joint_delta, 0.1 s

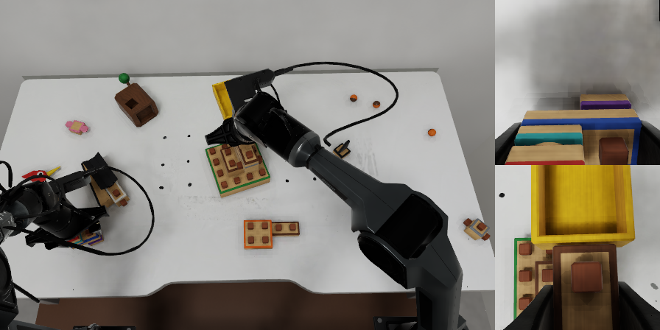R joints 44 120 -107 -15 54 30, 412 14 180, 47 15 -87, 31 -95 1, 31. L joints 19 94 -40 0 39 -5, 234 377 39, -1 0 -100, 38 -93 0, 63. Camera -1 4 850, 44 0 -90, -2 -100 -1

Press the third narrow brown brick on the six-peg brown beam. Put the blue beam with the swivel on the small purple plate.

R500501509498491504469 L503501503495489501459
